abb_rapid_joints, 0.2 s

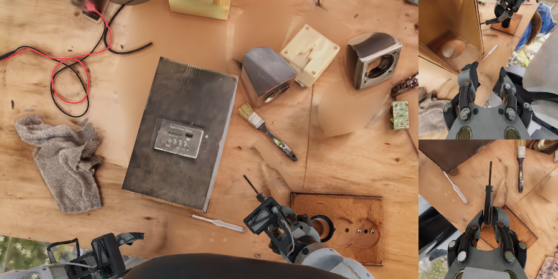R joints -116 -60 71 -133 -87 -16 54, 238 -115 97, 44 37 -82, 77 -63 13, 19. L joints 146 -66 -94 -124 102 -38 18, 135 136 140, 47 -76 -44, -85 -53 1, 42. Camera 207 21 1054, 17 3 -98, 16 -99 0
T_ROB_R: MoveAbsJ [-116.3,-59.9,71.0,-133.4,-87.1,-16.2,53.7], vmax, fine, tool0;
T_ROB_R: g_MoveTo 18.5;
T_ROB_L: MoveAbsJ [146.4,-65.5,-94.4,-124.4,102.2,-38.4,17.5], vmax, fine, tool0;
T_ROB_L: g_MoveTo 42.5;

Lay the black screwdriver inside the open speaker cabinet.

T_ROB_R: MoveAbsJ [-115.3,-49.8,76.9,-135.2,-74.9,-30.1,52.1], vmax, fine, tool0;
T_ROB_R: g_MoveTo 0.0;
T_ROB_L: MoveAbsJ [145.8,-65.6,-93.0,-125.0,103.1,-38.3,16.7], vmax, fine, tool0;
T_ROB_L: g_MoveTo 41.9;
